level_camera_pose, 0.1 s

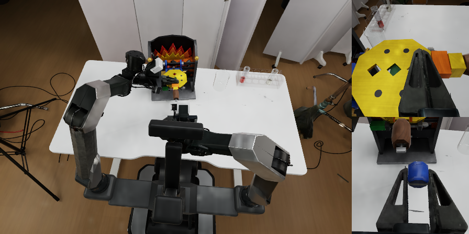R 28 654 413, -1 33 95, 100 0 1, 22. L 3 637 536, 97 23 7, 6 5 -100, 0. Camera 902, 1 87 50, 100 -1 0
R507664353499533595600500501022 L501659384597523507506505400000

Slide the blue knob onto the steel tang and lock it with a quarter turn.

R505662353497533595600501503000
